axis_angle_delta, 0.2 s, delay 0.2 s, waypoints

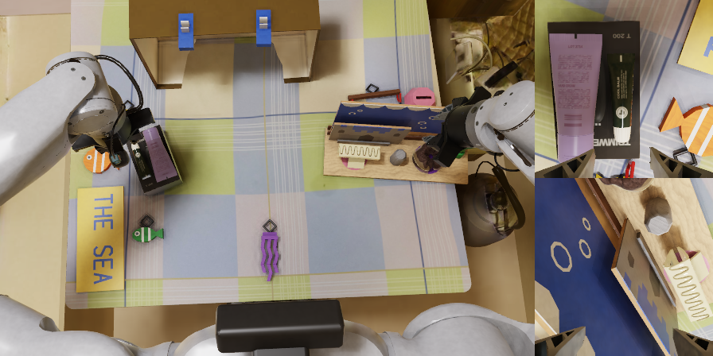R 368 -293 207, 26 25 -93, -82 56 -8, 41. L 383 261 160, 0 0 -100, -33 94 -1, 26. Camera 91 11 1116, 22 -1 -98, -5 -100 0

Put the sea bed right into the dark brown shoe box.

right position: -0.8 0.4 -2.1; rotation: 0.21 -0.26 -0.94 10.9; gripper: 4.2
left position: 0.0 0.0 0.0; rotation: 0.56 0.06 0.83 0.6; gripper: 2.6
